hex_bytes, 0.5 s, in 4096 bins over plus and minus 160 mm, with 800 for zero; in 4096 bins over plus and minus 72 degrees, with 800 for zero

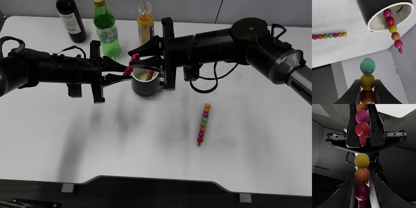R -40 418 303, -94 33 8, 1 26 -97, 15. L -77 510 327, 84 49 24, -10 -30 95, 15. Camera 703, 0 90 43, 100 0 0

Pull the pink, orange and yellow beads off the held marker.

81F804817800800800FFF800800800800800800FFF
